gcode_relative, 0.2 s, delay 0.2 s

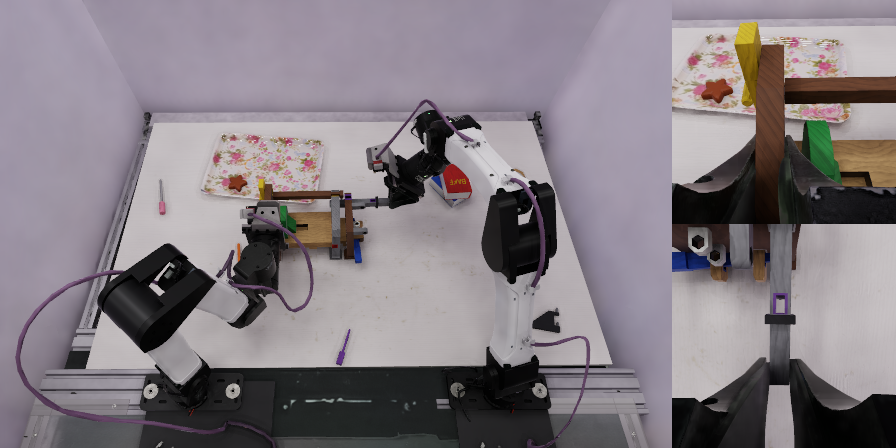R 399 -109 110, -4 65 -76, 100 3 -2, 13. L 351 165 126, 100 3 1, 3 -100 -1, 14. Camera -189 24 952, 53 -1 -85, 0 -100 0

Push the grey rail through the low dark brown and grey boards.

T1 G91 G1 X0.6 Y3.8 Z0.3 A0.0 B0.0 C0.8 S10.4
T2 G91 G1 X0.0 Y0.0 Z0.0 A0.0 B0.0 C0.0 S0.0
